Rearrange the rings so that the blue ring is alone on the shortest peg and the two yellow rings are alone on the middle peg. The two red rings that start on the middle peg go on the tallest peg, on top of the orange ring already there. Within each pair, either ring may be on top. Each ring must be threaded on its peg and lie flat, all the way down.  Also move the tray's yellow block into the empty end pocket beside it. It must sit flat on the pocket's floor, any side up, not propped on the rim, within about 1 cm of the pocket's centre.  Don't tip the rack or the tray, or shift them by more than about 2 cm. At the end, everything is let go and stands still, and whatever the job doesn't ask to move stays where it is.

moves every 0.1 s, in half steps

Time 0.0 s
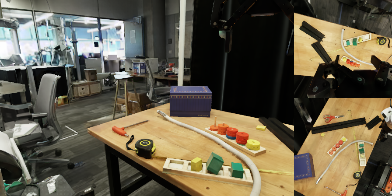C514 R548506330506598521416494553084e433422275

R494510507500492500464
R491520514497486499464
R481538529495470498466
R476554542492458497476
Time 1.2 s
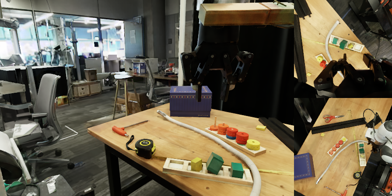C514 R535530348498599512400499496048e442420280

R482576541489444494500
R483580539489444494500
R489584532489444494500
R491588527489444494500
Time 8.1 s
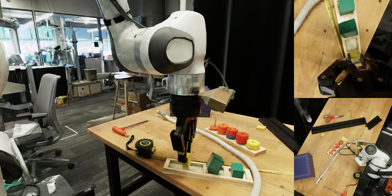C514 R524571360500600499452499412027e460423310

R472488511500474500490
R475488512502476499490
R475488512502476499490
R475490512502476499490
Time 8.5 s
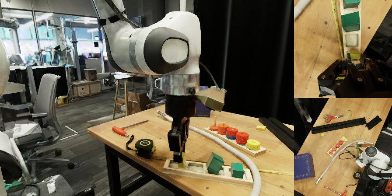C514 R521571360499600499462499407027e459423309

R479490512501480497490
R485490510501486497490
R489488511501492497490
R493488509
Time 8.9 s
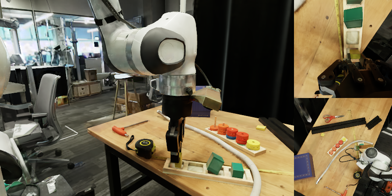C514 R519571361499600499467499405027e458422308

R495488509
R495488509
R495490509
R497492503
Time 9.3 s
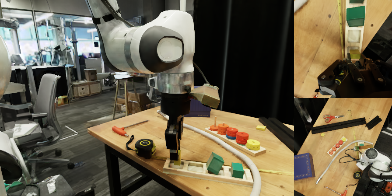C514 R518570362500600500470500405027e458422308

hold
hold
hold
hold
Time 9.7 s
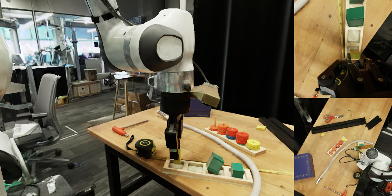C514 R518569362500600500470500405027e457422307

hold
hold
hold
hold
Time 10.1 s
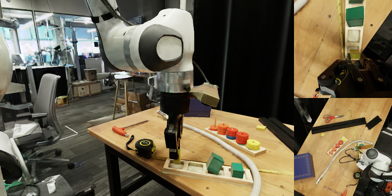C514 R518569362501600500469500405027e457422307

R499504503
R500506504
R500510504
R499514503
R501520502
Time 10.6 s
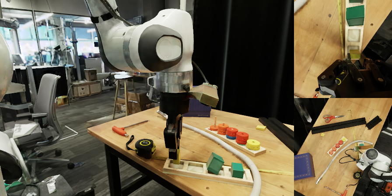C514 R518570362500600500469500405027e457422307

R501524502
R503526503
R504526505
R505524507
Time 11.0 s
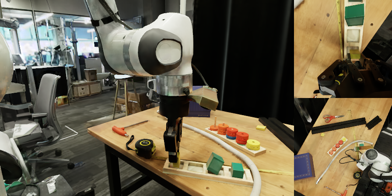C514 R518572361500600499469499405027e458422309

R503522507
R504518509
R504514509
R504512509
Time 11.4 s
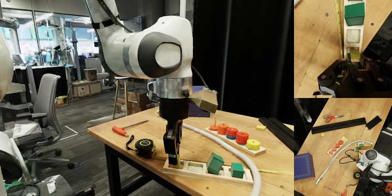C514 R518573361500600499468499405027e459423310

R504510509
R504510509503498501535
R503510507501498502535
R504506505500498500535
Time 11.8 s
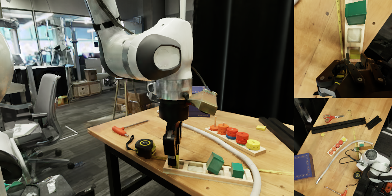C514 R517574362500600500468500405039e459423311

R506504504500498500527
R506500504500498500518
R505498502500500500510
R504498500
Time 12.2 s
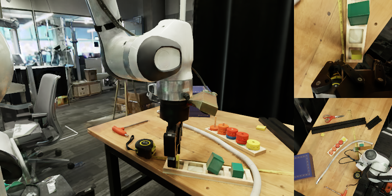C514 R518574363500600500469500405062e460424312

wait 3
R499498496
hold
hold
R497486499
R497472499
R503440501500508500500
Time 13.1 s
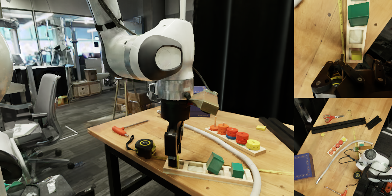C514 R519574363500600500469500405062e459423311

R509408505500516500500
R529408519500524500500
R549420532502530499500
R552446529499526498500
